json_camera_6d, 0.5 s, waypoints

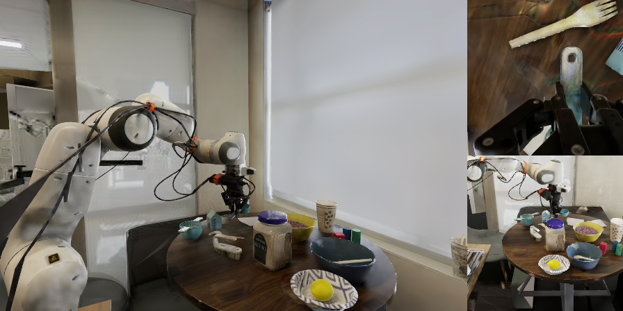R 5 249 971, 0 100 9, -81 -6 59, 22. Camera 390, 0 -100 -6
{"arm": {"position": [0.005, 0.249, 0.971], "rotation": [-0.592, 0.075, -0.802, -0.806, -0.055, 0.590], "gripper": 0.022}}

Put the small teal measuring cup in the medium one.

{"arm": {"position": [-0.147, 0.203, 0.918], "rotation": [-0.870, -0.144, -0.472, -0.466, -0.074, 0.882], "gripper": 0.000}}
